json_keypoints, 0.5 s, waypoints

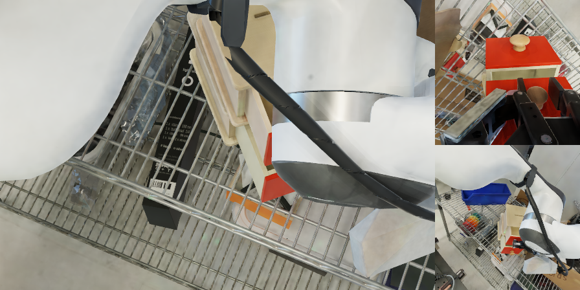R 619 -222 161, 15 32 -94, -73 67 11, 33. Camera 328 -244 888, 32 16 -93, 46 -89 0
{"arm": {"points": [600.9, -260.4, 272.8, 638.1, -239.6, 157.6, 599.6, -204.4, 163.5]}}

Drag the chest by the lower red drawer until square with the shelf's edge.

{"arm": {"points": [600.5, -261.0, 273.9, 646.5, -248.6, 157.5, 591.2, -197.3, 165.8]}}
